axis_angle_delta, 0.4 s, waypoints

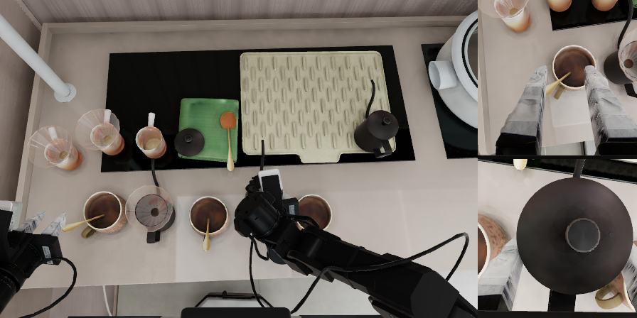R 304 -66 97, 62 11 -77, 16 -99 0, 74. L 240 323 222, 74 -7 -67, -9 -100 0, 33. Camera 154 -1 853, 30 -1 -95, 0 -100 1

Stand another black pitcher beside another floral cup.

right position: -2.8 0.8 -1.9; rotation: -0.38 0.09 0.92 1.5; gripper: 3.3
left position: 0.0 0.0 0.0; rotation: 0.73 0.60 -0.32 0.1; gripper: 3.4
